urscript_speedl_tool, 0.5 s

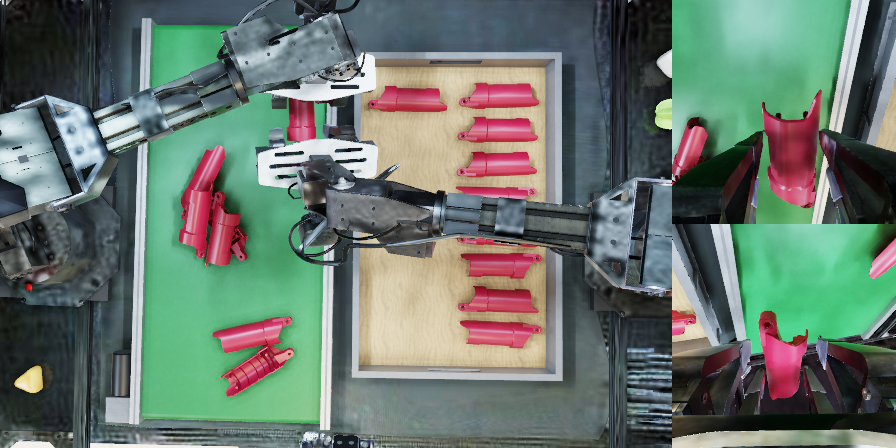R -65 748 147, -27 83 49, -96 -26 -9, 58. L -67 738 196, -23 97 5, 97 22 7, 37. Camera 885, -3 100 3, 100 3 0

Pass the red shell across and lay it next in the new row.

speedl(in_tool([0.001, 0.017, -0.006, -0.06, 0.00, 0.00]), a=5) # right
rq_move(22) # right
speedl(in_tool([0.000, 0.000, 0.000, 0.00, 0.00, 0.00]), a=5) # left
rq_move(255) # left
